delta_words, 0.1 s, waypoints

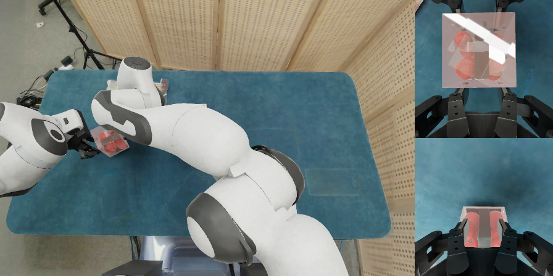R -318 766 334, -40 89 -22, 51 2 -86, 42. L -410 757 274, 21 97 14, 50 2 -87, 43. Camera 847, 0 93 37, 100 0 0

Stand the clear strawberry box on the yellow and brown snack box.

R right 27 up 48 near 12 tipnear 2 cw 1 tipleft 1 close 1 L right 63 up 44 away 16 cw 1 tipright 2 close 1
